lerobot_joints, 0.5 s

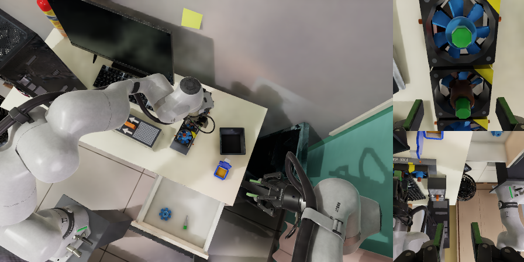R joints -12 -2 -7 -129 44 94 46, 435 -263 286, -14 78 -61, -98 -18 -1, 34. L joints 1 39 -24 -101 19 134 -33, 607 65 60, -4 0 -100, 3 -100 0, 85. Camera 294 -122 1147, 26 13 -96, 47 -88 1
{"right_j1.pos": -12.3, "right_j2.pos": -1.5, "right_j3.pos": -6.8, "right_j4.pos": -129.0, "right_j5.pos": 44.2, "right_j6.pos": 93.8, "right_j7.pos": 45.7, "right_grip.pos": 39, "left_j1.pos": 0.7, "left_j2.pos": 38.5, "left_j3.pos": -24.2, "left_j4.pos": -101.0, "left_j5.pos": 19.3, "left_j6.pos": 133.5, "left_j7.pos": -32.5, "left_grip.pos": 99}

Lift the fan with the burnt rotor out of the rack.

{"right_j1.pos": -12.3, "right_j2.pos": -1.5, "right_j3.pos": -6.8, "right_j4.pos": -129.0, "right_j5.pos": 44.2, "right_j6.pos": 93.8, "right_j7.pos": 45.9, "right_grip.pos": 39, "left_j1.pos": -0.5, "left_j2.pos": 40.5, "left_j3.pos": -22.8, "left_j4.pos": -100.1, "left_j5.pos": 21.2, "left_j6.pos": 136.3, "left_j7.pos": -33.3, "left_grip.pos": 100}
